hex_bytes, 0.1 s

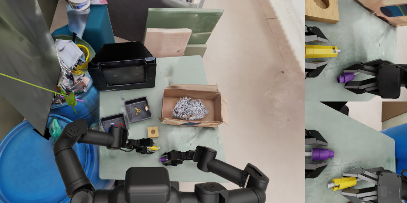R 100 1296 138, -70 71 -4, -6 0 100, 37. L 24 1295 211, 69 72 -1, -2 0 -100, 40. Camera 1314, 2 92 38, 100 -2 0

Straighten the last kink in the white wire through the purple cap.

800800800800800800A417F38048027FB7F87FC9AA
